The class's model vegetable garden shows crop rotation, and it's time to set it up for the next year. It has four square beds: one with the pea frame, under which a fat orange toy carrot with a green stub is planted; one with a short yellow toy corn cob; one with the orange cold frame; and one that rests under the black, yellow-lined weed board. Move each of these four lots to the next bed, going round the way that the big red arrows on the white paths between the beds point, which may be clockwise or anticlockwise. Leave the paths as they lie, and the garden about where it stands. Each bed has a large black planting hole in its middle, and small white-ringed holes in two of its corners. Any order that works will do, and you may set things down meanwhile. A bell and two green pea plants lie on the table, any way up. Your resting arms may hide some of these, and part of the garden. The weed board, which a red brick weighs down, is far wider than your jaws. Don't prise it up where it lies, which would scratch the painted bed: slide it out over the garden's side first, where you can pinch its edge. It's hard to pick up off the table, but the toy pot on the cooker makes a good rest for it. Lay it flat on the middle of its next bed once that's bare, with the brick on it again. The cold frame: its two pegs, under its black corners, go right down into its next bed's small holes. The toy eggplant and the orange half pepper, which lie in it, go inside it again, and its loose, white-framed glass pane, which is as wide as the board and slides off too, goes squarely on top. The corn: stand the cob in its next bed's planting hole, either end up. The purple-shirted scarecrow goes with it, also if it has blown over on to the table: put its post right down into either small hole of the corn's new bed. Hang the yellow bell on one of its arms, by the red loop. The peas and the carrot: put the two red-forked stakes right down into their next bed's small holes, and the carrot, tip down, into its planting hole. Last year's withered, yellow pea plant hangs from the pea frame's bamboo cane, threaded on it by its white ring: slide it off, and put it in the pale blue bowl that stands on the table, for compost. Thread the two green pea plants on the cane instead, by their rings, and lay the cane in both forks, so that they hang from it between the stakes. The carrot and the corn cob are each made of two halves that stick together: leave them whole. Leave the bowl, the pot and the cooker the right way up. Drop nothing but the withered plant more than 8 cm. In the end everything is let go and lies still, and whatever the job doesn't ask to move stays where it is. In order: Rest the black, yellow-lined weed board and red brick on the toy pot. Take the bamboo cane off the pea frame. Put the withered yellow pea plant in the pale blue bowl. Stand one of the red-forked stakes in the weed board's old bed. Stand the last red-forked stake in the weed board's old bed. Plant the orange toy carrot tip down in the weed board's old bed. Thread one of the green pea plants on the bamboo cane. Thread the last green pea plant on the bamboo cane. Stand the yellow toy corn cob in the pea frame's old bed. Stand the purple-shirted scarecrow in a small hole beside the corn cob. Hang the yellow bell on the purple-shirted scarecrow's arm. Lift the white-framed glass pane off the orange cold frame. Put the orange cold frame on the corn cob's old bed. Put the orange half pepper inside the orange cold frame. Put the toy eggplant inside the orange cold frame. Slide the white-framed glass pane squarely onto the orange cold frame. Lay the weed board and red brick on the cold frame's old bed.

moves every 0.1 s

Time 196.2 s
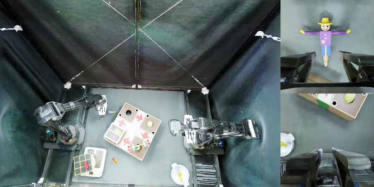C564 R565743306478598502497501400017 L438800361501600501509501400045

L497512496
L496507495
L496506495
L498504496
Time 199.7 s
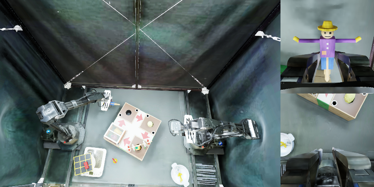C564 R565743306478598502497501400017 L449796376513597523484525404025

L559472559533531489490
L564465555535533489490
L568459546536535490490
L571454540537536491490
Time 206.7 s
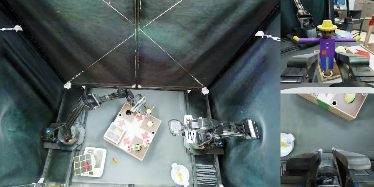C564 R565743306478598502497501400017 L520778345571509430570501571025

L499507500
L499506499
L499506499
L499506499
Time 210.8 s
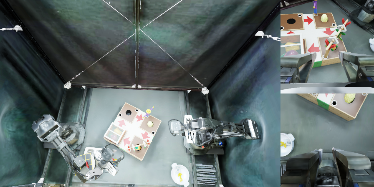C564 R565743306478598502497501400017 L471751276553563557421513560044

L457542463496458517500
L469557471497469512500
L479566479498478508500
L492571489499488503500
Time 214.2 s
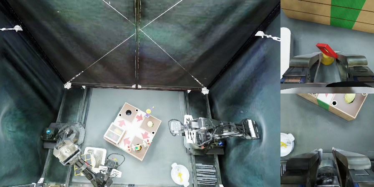C564 R565743306478598502497501400017 L460809272518570569403500525021

L501500501499500500489
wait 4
L501487500
L500474500
L500449501
L500430499500500499490
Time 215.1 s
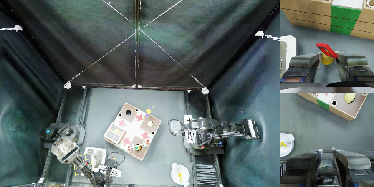C564 R565743306478598502497501400017 L460802273517570569403499525021

L500418498
L500415499
L504415507
L509417515
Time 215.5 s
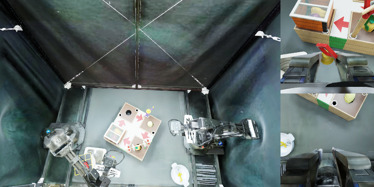C564 R565743306478598502497501400017 L461772274517570570403498525021

L520428533
L528437546499499497490
L535453558499498496490
L538464564499498496490
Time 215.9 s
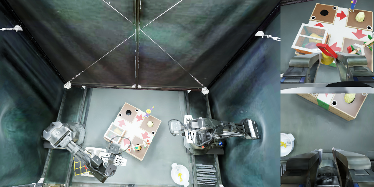C564 R565743306478598502497501400017 L471754290516571569403498524021

L540471566500499497490
L541473565500500497490
L542483565500500497490
L542494563
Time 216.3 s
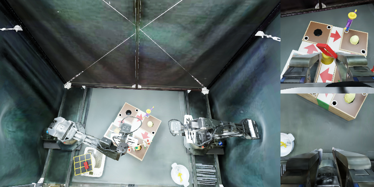C564 R565743306478598502497501400017 L484747311516571569403500523021

L533525548
L524550531
L515568514
L510576505
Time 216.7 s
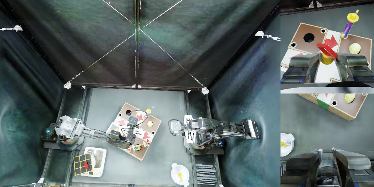C564 R565743306478598502497501400017 L494765325517571568402502522021

L518555515
L527533527
L526513531
L524501526
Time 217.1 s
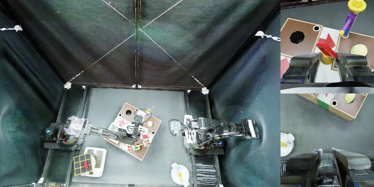C564 R565743306478598502497501400017 L501778333515571568402500522021

L516496512
L510495502
L506496498
L505495497
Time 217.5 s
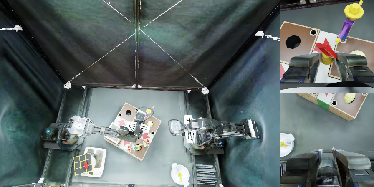C564 R565743306478598502497501400017 L503778336516571568402501521021

L504495496
L504495497
L503496497
L503497498
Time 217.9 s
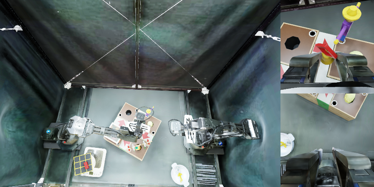C564 R565743306478598502497501400017 L504777336516571569402501522021

L501498498
L501499498
L500499497
L500500498
hold
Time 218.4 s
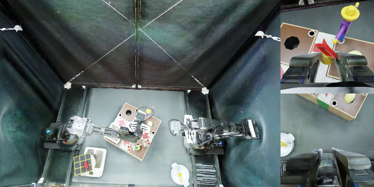C564 R565743306478598502497501400017 L504777335517571569403501523021

hold
hold
L504500504
L507501510
L509503513
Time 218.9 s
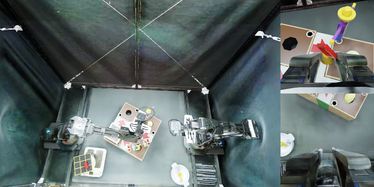C564 R565743306478598502497501400017 L505776335518571569403501524021

L508504515
L508505516
L508505516
L507506513
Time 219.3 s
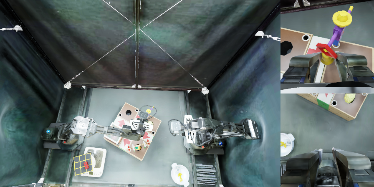C564 R565743306478598502497501400017 L509778339518571569403501524021

L506508510
L503507509
L501504507
L499503507
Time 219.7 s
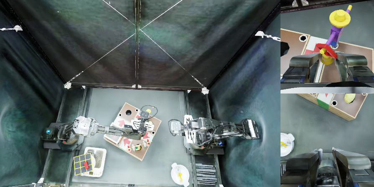C564 R565743306478598502497501400017 L510779339518571569403501524021

L499501507
L499502507
L499502505
L500500503
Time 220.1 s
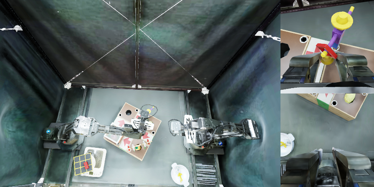C564 R565743306478598502497501400017 L510779341517571569403501523021

hold
hold
hold
L500500500500500500514
L500499500500500500509
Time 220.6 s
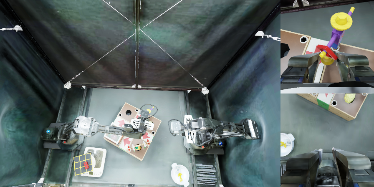C564 R565743306478598502497501400017 L510779341517571569403501523027

L499492494500500500505
L497485487
L491474478499501501500
L485465471498503502500
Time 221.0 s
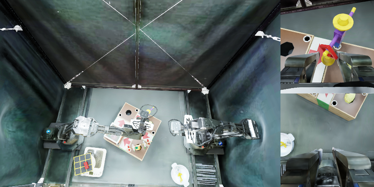C564 R565743306478598502497501400017 L508776339515571568403498523030

R488503500498508499500 L468451473494510507500
R476506499496515498500 L451446481491515512500
R454511498493528496495 L438449487489519514500
R439513498491537496495 L433458490488519515500
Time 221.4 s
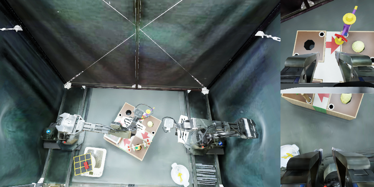C564 R554746306483599501472496404015 L492758332516580557411487543030

R429514498490543496493 L429465489487521514500
R426514498489544496495 L428470488487522513500
R426512499489545496500 L426476485488525512500
R426511500489545497500 L425481482488526511500
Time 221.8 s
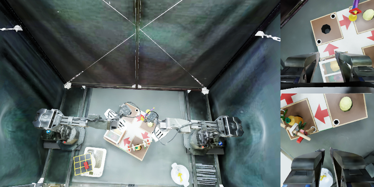C564 R532752304489599497429490430008 L471747328517589542428483567030

R426509500489545497500 L425488479488528510500
R425508500489545498500 L426492478488530508500
R426508500488545497500 L427499476488531506500
R426507500488545497500 L427504475488532505500
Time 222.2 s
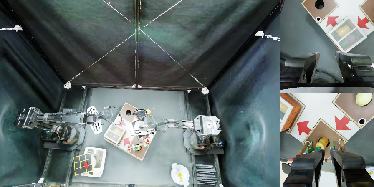C564 R502759303492599488401490490008 L441740321522596519466490594030

R427505501488545497500 L437509475490530504500
R429503501489544497500 L446512477491527503500
R443507501491535498500 L460514481493521503500
R456511502493526499500 L471514485495515503500
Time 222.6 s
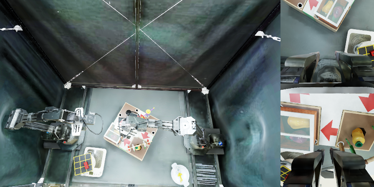C564 R478766301490598481408498540008 L422741315526596503498498600030

R476513504496514501500 L485511490497508503500
R490515505498506501500 L495509494498503503500
R497504505500503502500 L500509496499501503500
R501497505 L501509497499501504500
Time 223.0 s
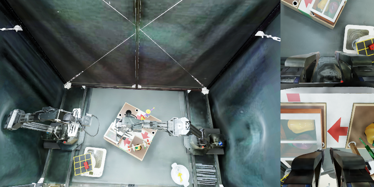C564 R473773301490597480412500547008 L419742314527596500502499600030

R502491505 L502509497499501504500
R502490505 L502509497499501504500
R502489505 L501507498499501503500
R502489505 L501504498
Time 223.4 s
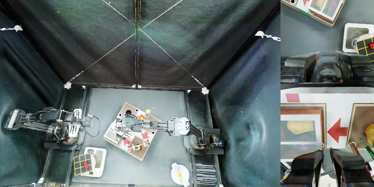C564 R473774301490597480412501547008 L419743313524597499503500600030

R502489505 L501502499
R501489503
R501490501
R501494500
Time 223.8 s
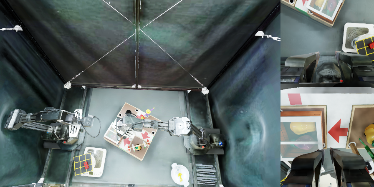C564 R474772302488597480412499548008 L420744313524597499503500600030

R500496500
hold
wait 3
R500508500500500499500
R501515500500500498500
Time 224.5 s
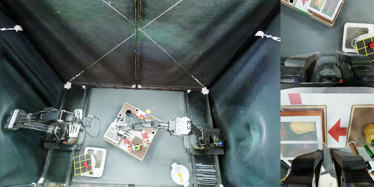C564 R474772302489597480412499548008 L420744313524597499504500600030

R500517500
R499516500
R499513500
R499512500
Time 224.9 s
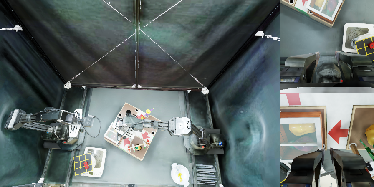C564 R474774302488597480413499549008 L420744313524597499503500600030

R500511500
R500510500
R500511501
R500510499
R500509500
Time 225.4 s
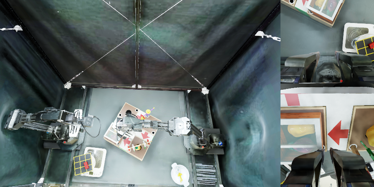C564 R474775302489597480413500549008 L420744313524597499503500600030

R500506499
R500503499
hold
R500501499500499500540
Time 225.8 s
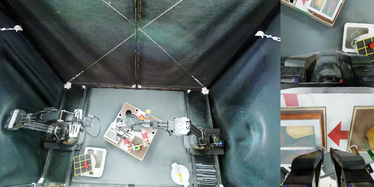C564 R474776302490598480412501548014 L420744313524597499503500600030

R500500499500499500540
R500500500500500500529
R500500500500500500511
hold
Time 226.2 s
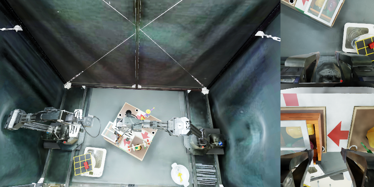C564 R474776302490598480412501548050 L420744313524597499503500600030

hold
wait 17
R502488499 L500512498496501505500
R505476498 L500524496492503510500
R520463499503489502500 L499544492482503518500
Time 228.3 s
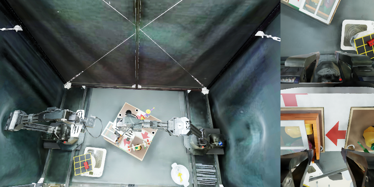C564 R476774302492598480411502546050 L420749312516598492506507600030

R534455500505479505500 L497556487473503523500
R554457501508466507500 L497557484463499521500
R568467503511459507500 L498550481458496516500
R574474504512455508500 L502538482456490507500
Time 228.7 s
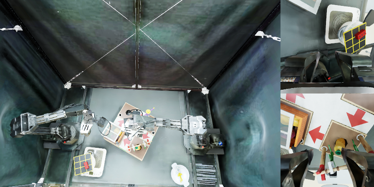C564 R495761304493599486400494504050 L419768307493587451500549587030

R576478503512454508500 L506528482456485501500
R576480502512454507500 L513518488459480495500
R575481500512453507500 L517512492461477491500
R575482500512453507500 L521505501465472487500
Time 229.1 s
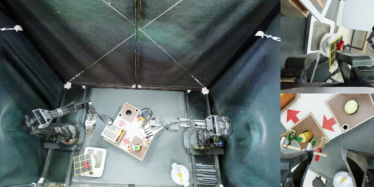C564 R519754305491599493413488452050 L423775304509558419488581557030

R575483500512453507500 L523501507468469485500
R574484501512454506500 L523499516473466484500
R573485501512454505500 L523498523476464484500
R564488501511460504500 L520499531481461485500
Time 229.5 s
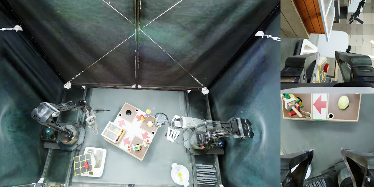C564 R549746306482598500463493407050 L432776311556520419490598517030

R556492501510465503500 L517499536484460486500
R541495500507473502500 L513500534488464489500
R530497499505479501500 L510501531490468491500
R515501499503489499500 L512499516494480495500
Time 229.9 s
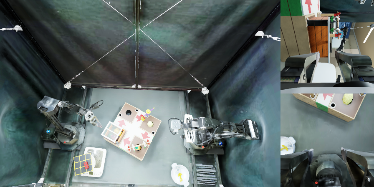C564 R564742307476597502494500400050 L438778323586502449498600502030

R504503499501496498500 L514497501496490497500
R498504498500498498500 L510497494499497498500
R497505498500498497500 L504497492
R496505498500499497500 L500497494
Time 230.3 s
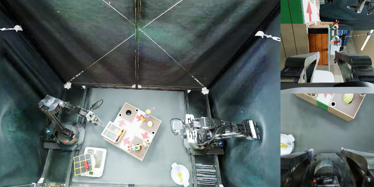C564 R566742307476597502495501400050 L441778324589501454499600500030

R496505498 L500496494
R497504499 L499497495
R498502499 L499497495
L500496496
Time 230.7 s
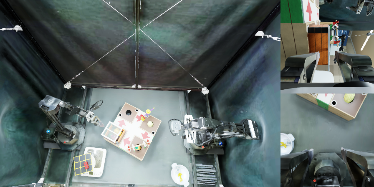C564 R565743306478598502496501400050 L441778324589500454500600500030

L500497496
L500498497
hold
hold
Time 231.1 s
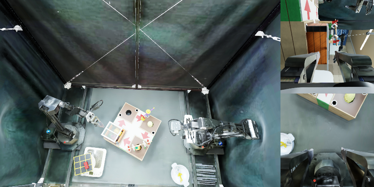C564 R565743306479598502496501400050 L441777323589500454500600500030

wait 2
L507500496
L514500491
L517500489
L518501491
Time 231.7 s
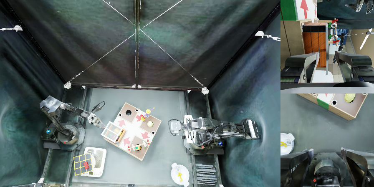C564 R565743306479598502497501400050 L445777320588499453501600500030

L512501496
L505501500
L501501502
L500502503
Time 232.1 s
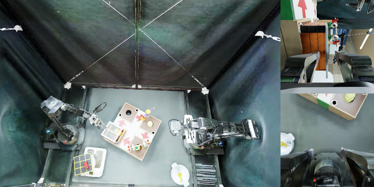C564 R565743306479598502497501400050 L447777318588499453501600500030

L500501502
L500501502
L500501502
L500501502
L500501502499500500471
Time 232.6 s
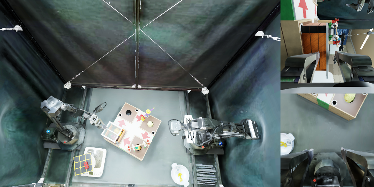C564 R565743306479598502497501400050 L447777319588500453500600500022

L501500502499500500471
L500500501499500500485
hold
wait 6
L500494501
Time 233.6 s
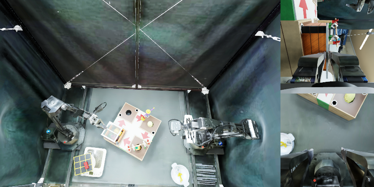C564 R565743306479598502497501400050 L447777319588499453500600498004

L501487501
L499473500501501499497
L497463498502503498497
L482464493502518497497
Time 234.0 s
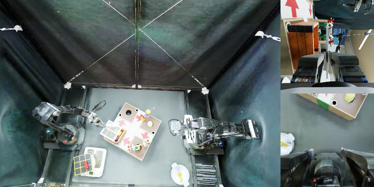C564 R565743306479598502497501400050 L446768319586499450499600497004

L468470488502532497497
L458476487502541498497
L454480486502544499497
L454482486501544499497
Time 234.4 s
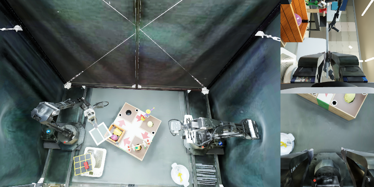C564 R565743306479598502497501400050 L432760315555499416500600499004

L454483486500544499497
L458484486500541499497
L463485488500536499497
L472497491500528499497
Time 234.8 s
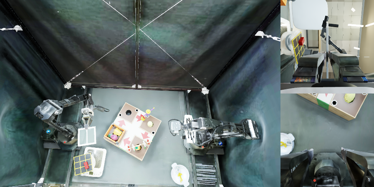C564 R565743306479598502497501400050 L417756311512499401499600499004

L479507494500521498497
L489514496500512499497
L495516498500506499497
L499510498500503499497
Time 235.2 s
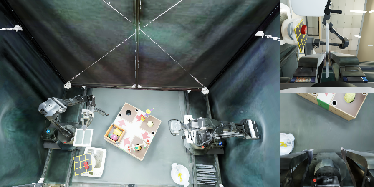C564 R565743306479598502497501400050 L414761311499499400498600499004

L500504497
L500500496
L499499496
L499499497
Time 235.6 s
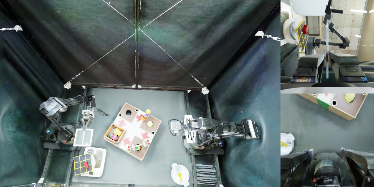C564 R565743306479598502497501400050 L414762311498500400498600500004

L499499497
L500499497
L500499498
L499499499
